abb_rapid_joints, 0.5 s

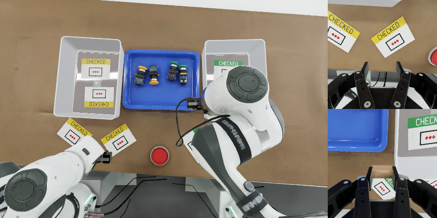R joints 9 0 21 -118 1 118 27, 461 -125 159, -4 1 -100, 6 -100 -1, 35. L joints -36 -43 0 -161 1 118 -37, 267 243 142, 0 0 -100, 6 -100 0, 62. Camera 403 12 805, 6 1 -100, 7 -100 0
T_ROB_R: MoveAbsJ [9.4,0.2,20.7,-118.5,1.1,117.6,27.2], vmax, fine, tool0;
T_ROB_R: g_MoveTo 34.9;
T_ROB_L: MoveAbsJ [-36.1,-43.2,0.4,-160.7,0.7,118.5,-36.5], vmax, fine, tool0;
T_ROB_L: g_MoveTo 61.6;

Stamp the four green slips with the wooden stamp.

T_ROB_R: MoveAbsJ [13.0,-6.5,24.6,-128.4,2.7,123.1,35.5], vmax, fine, tool0;
T_ROB_R: g_MoveTo 0.5;
T_ROB_L: g_MoveTo 61.7;
